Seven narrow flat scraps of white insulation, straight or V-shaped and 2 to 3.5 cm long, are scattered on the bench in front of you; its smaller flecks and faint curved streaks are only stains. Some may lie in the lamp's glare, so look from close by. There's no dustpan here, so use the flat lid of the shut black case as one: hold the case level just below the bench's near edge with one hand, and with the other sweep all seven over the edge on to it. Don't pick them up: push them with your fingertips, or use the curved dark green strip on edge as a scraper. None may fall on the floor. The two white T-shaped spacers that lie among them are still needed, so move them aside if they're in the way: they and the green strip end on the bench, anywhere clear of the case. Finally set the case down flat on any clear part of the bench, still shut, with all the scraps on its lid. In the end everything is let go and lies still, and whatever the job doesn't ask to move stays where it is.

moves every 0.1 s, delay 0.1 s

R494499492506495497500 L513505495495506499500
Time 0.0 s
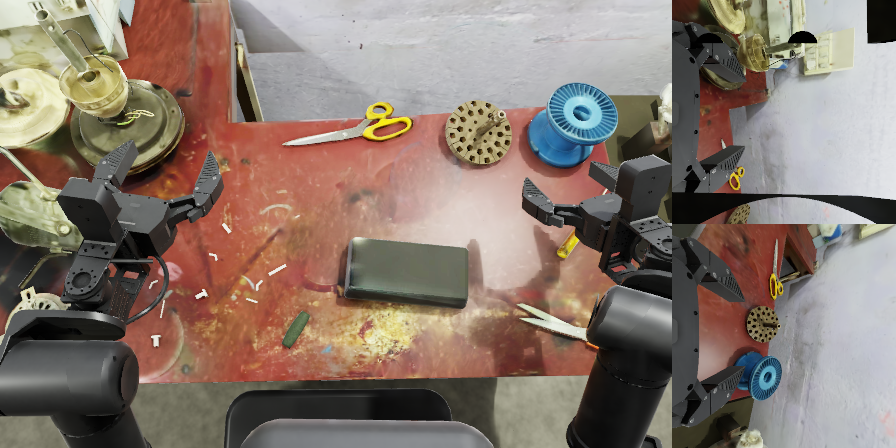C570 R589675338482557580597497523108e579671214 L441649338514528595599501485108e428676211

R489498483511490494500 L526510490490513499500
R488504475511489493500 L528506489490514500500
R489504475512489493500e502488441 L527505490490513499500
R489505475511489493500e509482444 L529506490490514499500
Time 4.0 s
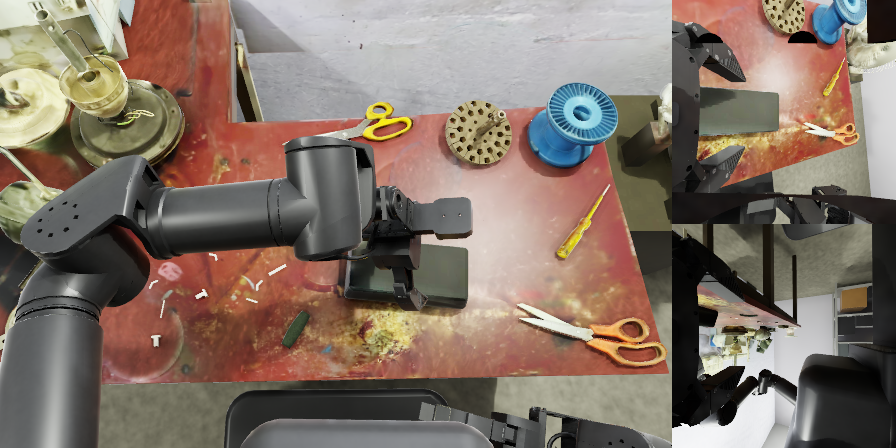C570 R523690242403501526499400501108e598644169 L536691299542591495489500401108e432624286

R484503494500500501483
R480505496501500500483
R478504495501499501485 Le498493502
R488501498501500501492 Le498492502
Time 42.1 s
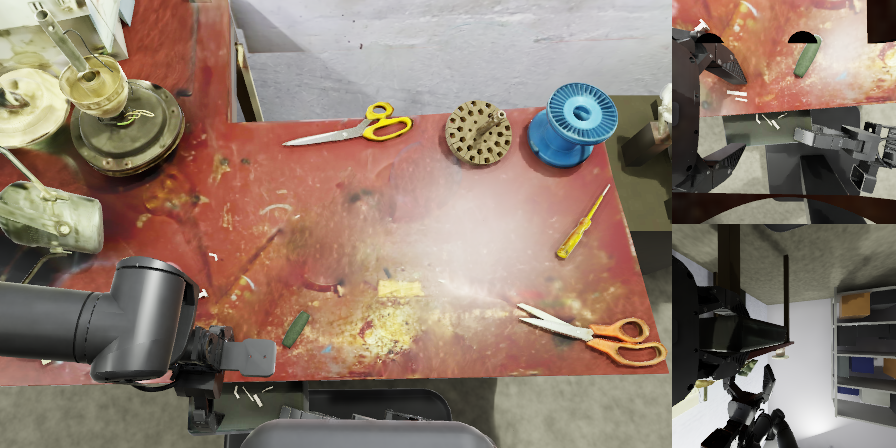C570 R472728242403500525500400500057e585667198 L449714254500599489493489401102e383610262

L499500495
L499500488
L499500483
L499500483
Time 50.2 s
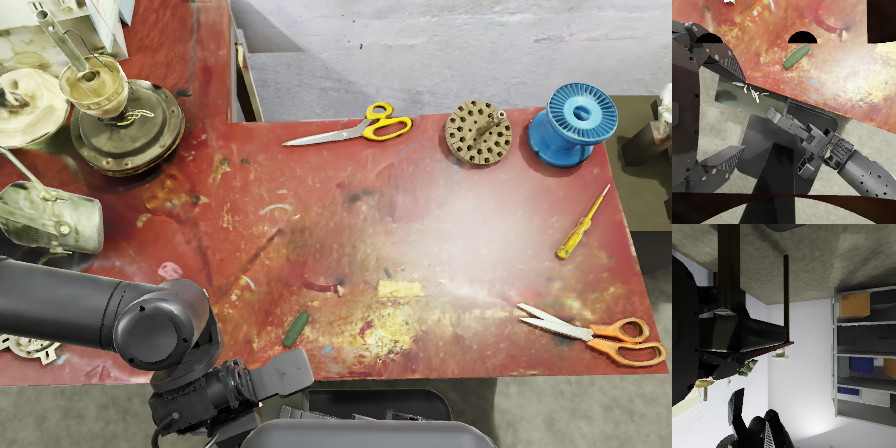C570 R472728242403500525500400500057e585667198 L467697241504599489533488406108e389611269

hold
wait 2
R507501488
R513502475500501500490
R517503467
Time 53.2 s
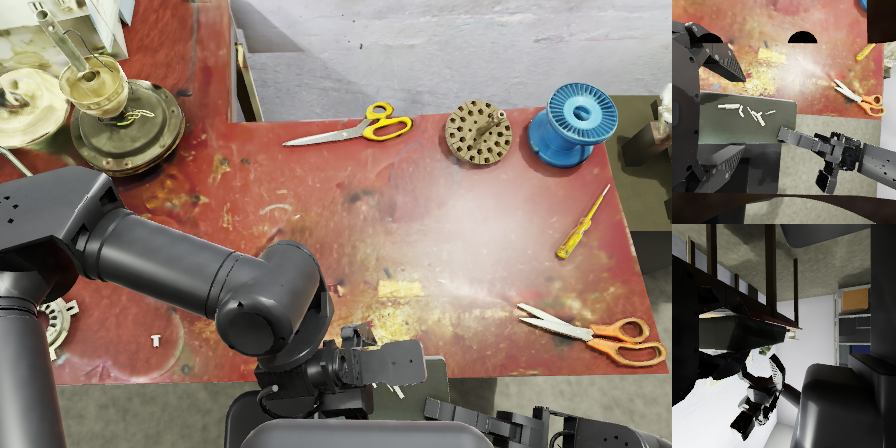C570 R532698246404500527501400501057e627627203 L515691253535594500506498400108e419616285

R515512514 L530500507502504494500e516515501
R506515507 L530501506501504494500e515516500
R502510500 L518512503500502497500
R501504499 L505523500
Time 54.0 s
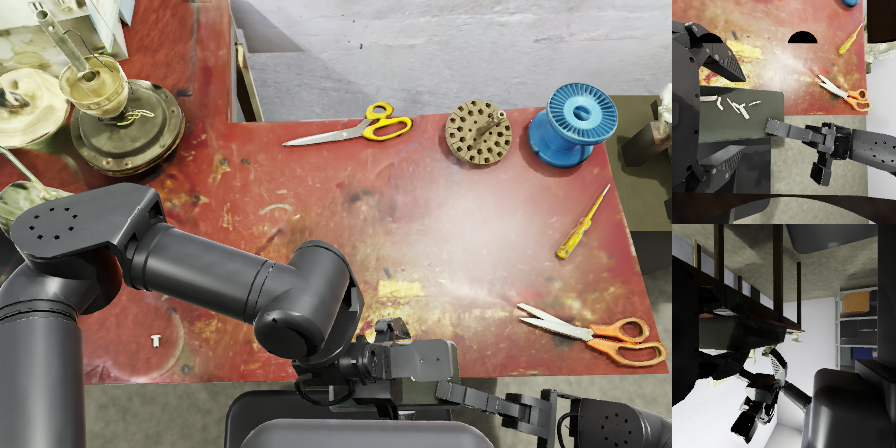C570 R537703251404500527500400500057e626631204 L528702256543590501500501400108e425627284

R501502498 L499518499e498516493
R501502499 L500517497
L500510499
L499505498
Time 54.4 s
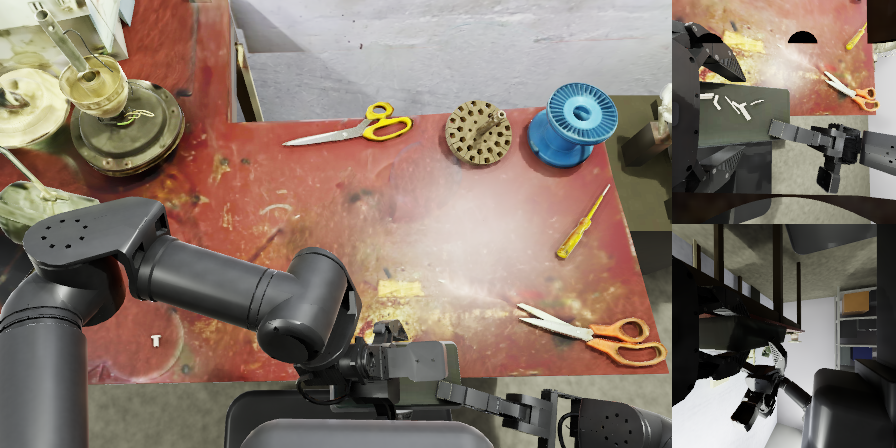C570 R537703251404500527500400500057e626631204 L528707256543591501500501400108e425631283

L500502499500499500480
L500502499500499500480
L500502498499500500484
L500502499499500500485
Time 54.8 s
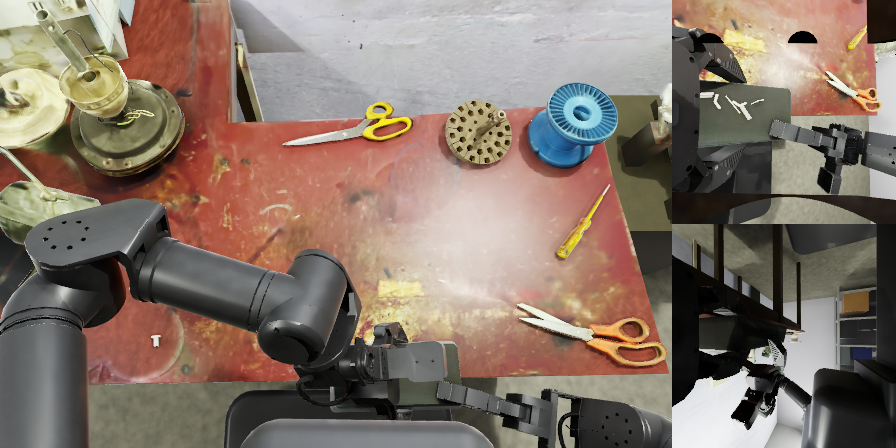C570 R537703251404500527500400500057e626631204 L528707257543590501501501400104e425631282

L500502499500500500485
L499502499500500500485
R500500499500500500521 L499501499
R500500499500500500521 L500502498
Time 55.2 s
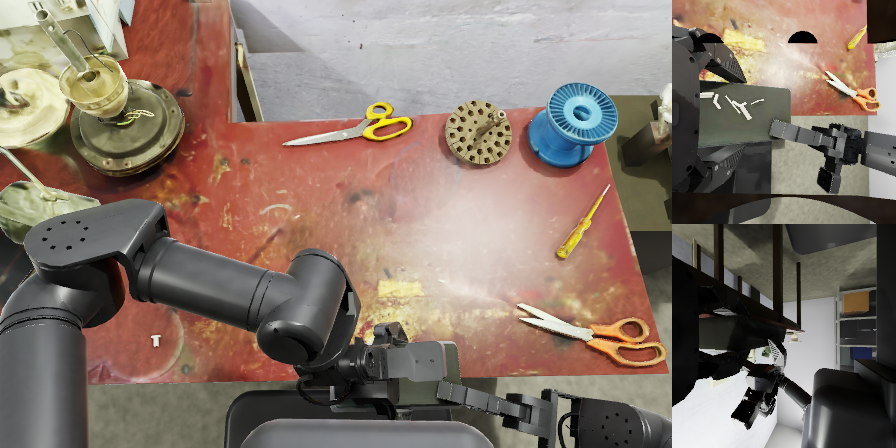C570 R537703251404500527500400500058e626631204 L528707257543590501500501400104e425631282

R500500500500500500517 L500502498
R500500500500500500507 L499501499
hold
L499501499
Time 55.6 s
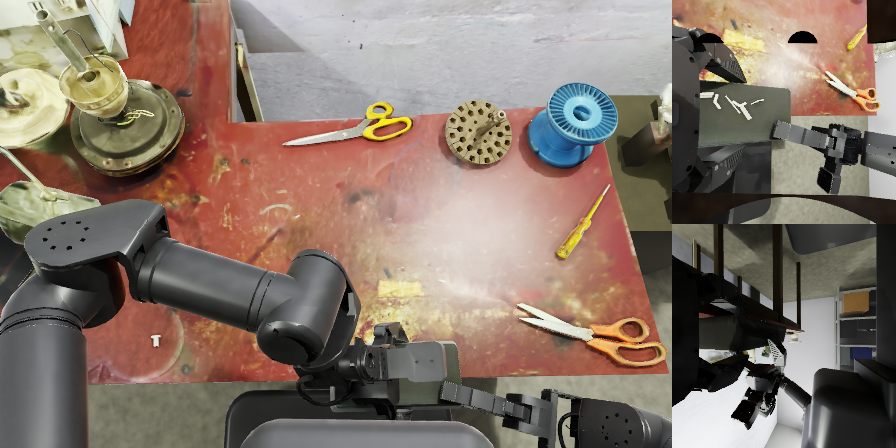C570 R537703251404500527500400500076e626631204 L528707257543590501501501400104e425631282

hold
L499501499
R514500496500500500532 L499501499
R528500492500500500532
R536503490500500498526 L499495499
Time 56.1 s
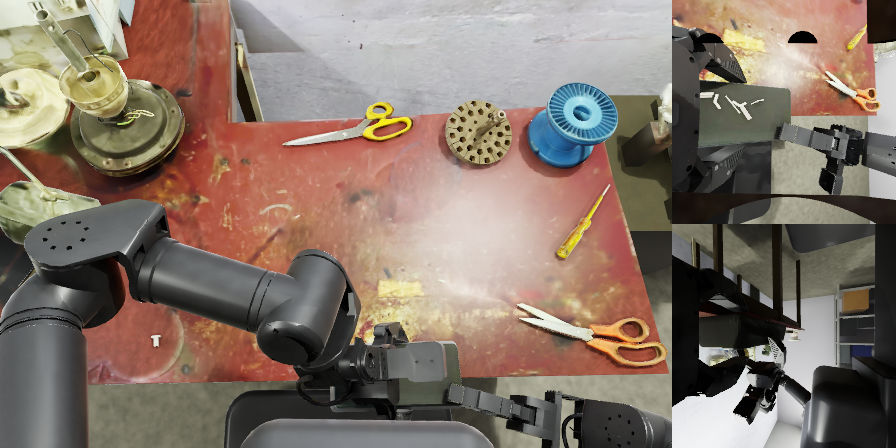C570 R542702249404499527501400501097e626629204 L528707257543590501501501400104e425631282

R536503490500500498511 L499488499
R535503490 L500488512
R534502491 L504489527
R521502495 L504493524
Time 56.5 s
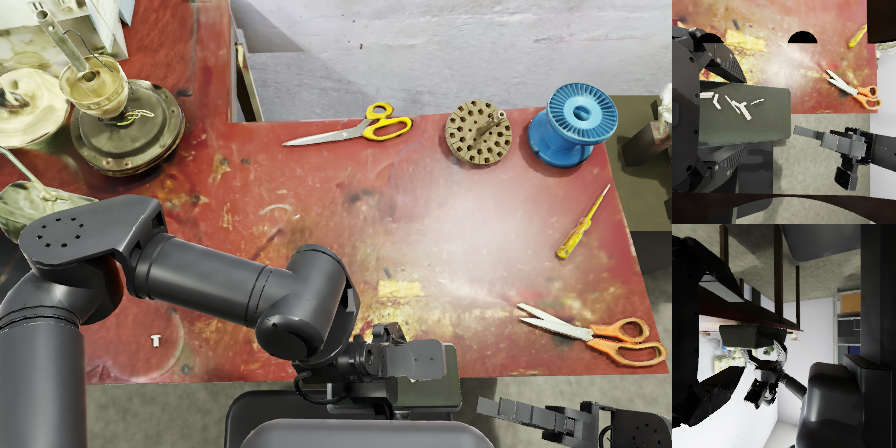C570 R554702246404500527501400501108e628625206 L527706258542591499500499400104e424630283

R508502498 L503495522
L503496521
L503495525
L503497520
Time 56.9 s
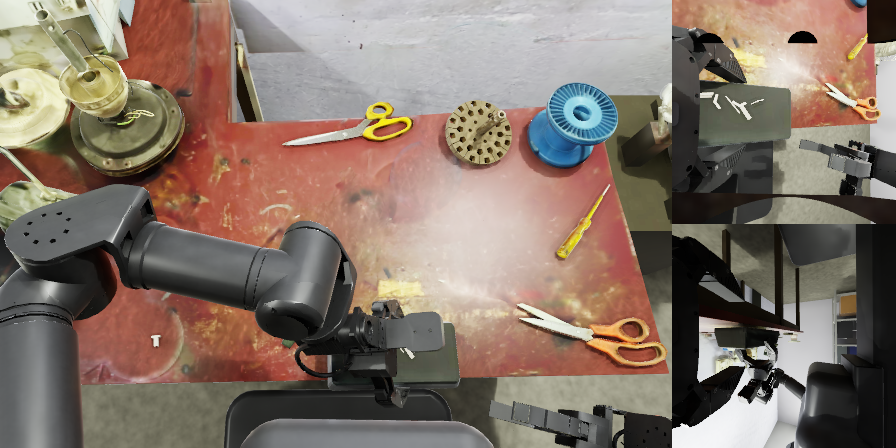C570 R558703244404500527500400501108e629624206 L527705267542591500500500400104e423627284

L503499515
L503499513e499503499
L503499511e499503499
L504498508
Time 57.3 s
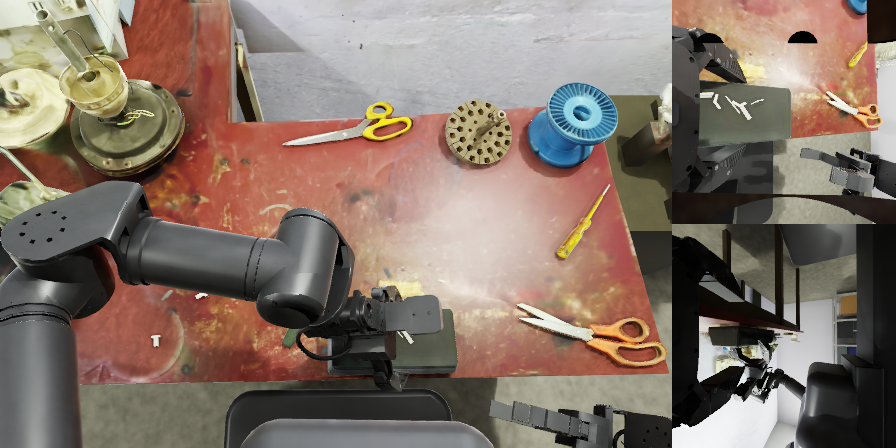C570 R558703245404500527500400501108e629624206 L527707272542591500500500400104e423627284

L503500505
L503502503
L503504501
L502502501
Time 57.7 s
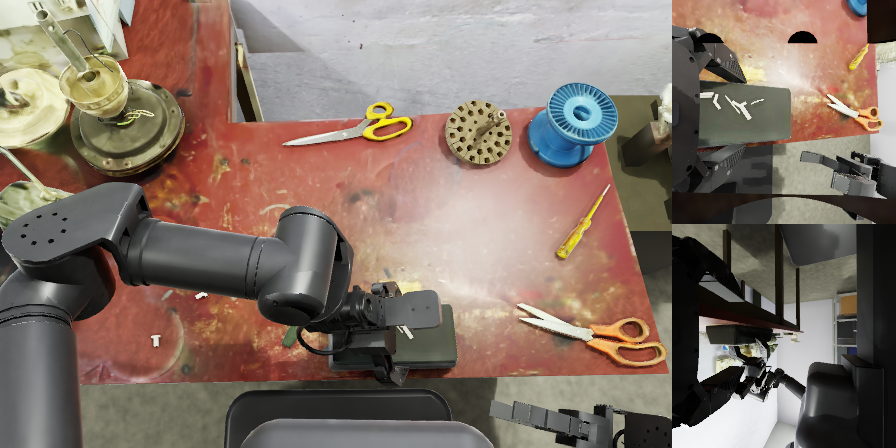C570 R558703245404501527500400501108e629624206 L528707273543591501500501400104e423627283

L501501500
hold
hold
L500501500499500500514
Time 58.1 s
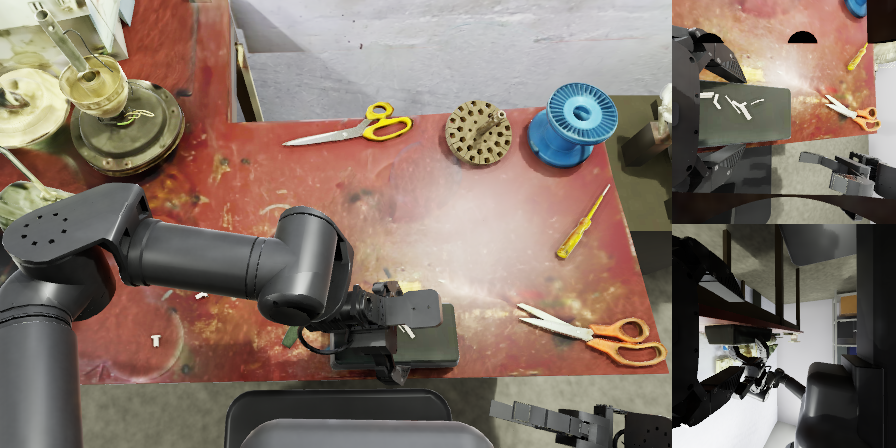C570 R558703245404501527500400501108e629624206 L528707273543590501500501400104e423627283

L500501500499500500505
hold
hold
hold
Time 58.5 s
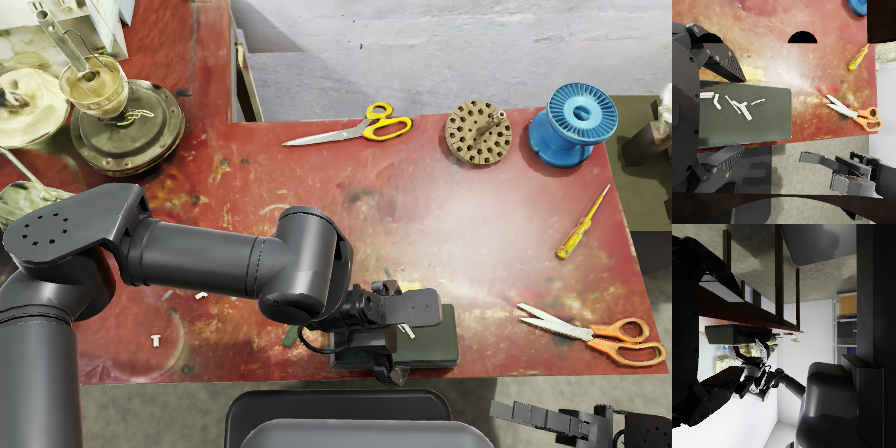C570 R558703245404501527500400501108e629624206 L528708273543590500500500400108e423627283

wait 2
L497484500
L494468500
L488457504
L481455505
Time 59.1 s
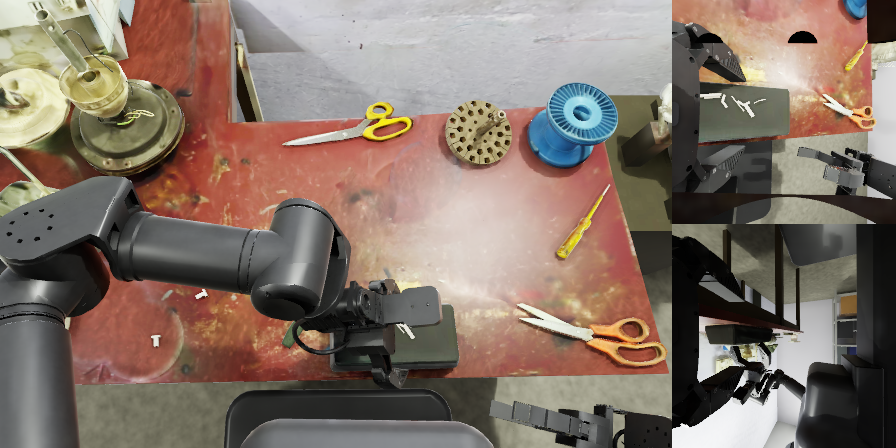C570 R558703245404501527500400501108e629624206 L526700272542591499500498400108e421624284

L475453505
L473452505e473476495
L484471505e484488496
L497490504
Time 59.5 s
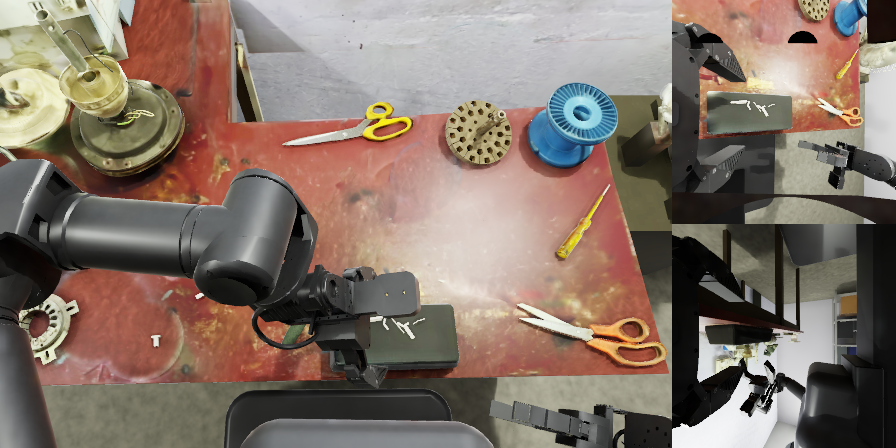C570 R558703245404501527500400501108e629624206 L516683273542591499501499400108e412615283

hold
hold
hold
hold
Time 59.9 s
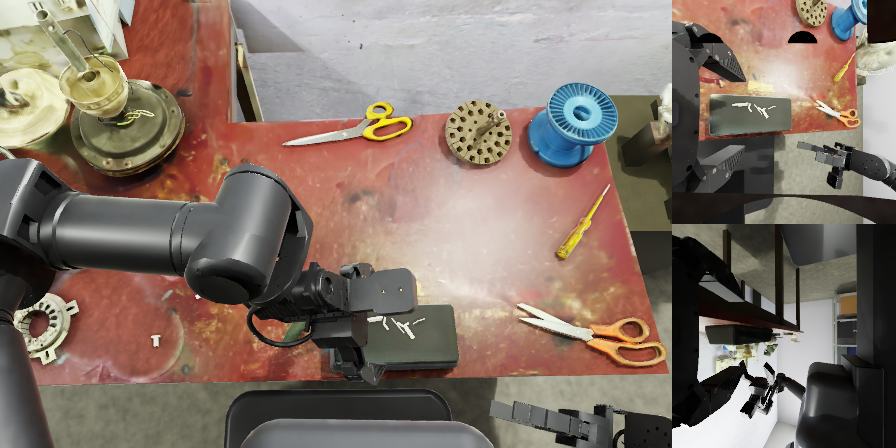C570 R558703245404501527500400501108e629624206 L515682273543590500501500400108e411614283

hold
hold
hold
hold
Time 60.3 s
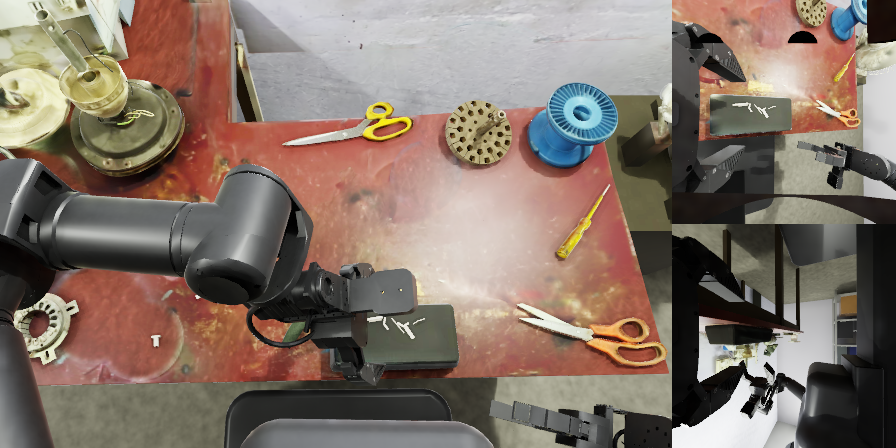C570 R558703245404501527500400501108e629624206 L515682273543590500500500400108e411614283

hold
hold
hold
hold
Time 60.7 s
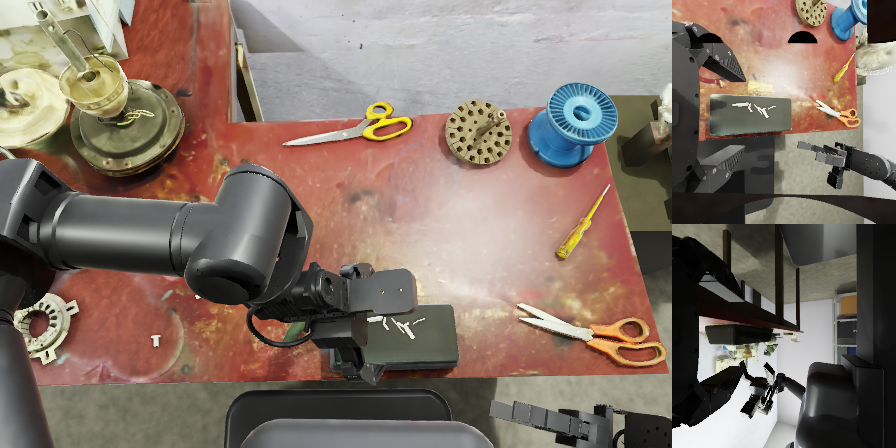C570 R558703245404501527500400501108e629624206 L515682273543590500500500400108e411614283

done
